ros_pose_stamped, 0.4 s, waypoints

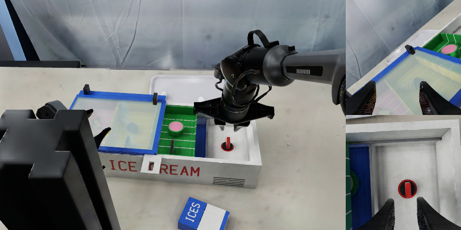R 357 -161 108, 35 -4 -94, -8 -100 1, 22. L 295 123 162, 86 -47 -18, -49 -71 -50, 45. Camera -157 -48 592, 75 2 -66, 3 -100 0
right_pose: {position: {x: 0.3574, y: -0.1613, z: 0.1085}, orientation: {x: 0.983, y: -0.039, z: 0.179, w: 0.013}}
right_gripper: {position: 0.0223}
left_pose: {position: {x: 0.2954, y: 0.1226, z: 0.1619}, orientation: {x: -0.667, y: 0.379, z: -0.642, w: 0.010}}
left_gripper: {position: 0.0453}

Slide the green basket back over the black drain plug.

right_pose: {position: {x: 0.3217, y: -0.0594, z: 0.1231}, orientation: {x: 0.993, y: -0.034, z: 0.110, w: 0.007}}
left_pose: {position: {x: 0.2954, y: 0.1225, z: 0.1618}, orientation: {x: -0.666, y: 0.379, z: -0.642, w: 0.010}}
left_gripper: {position: 0.0464}
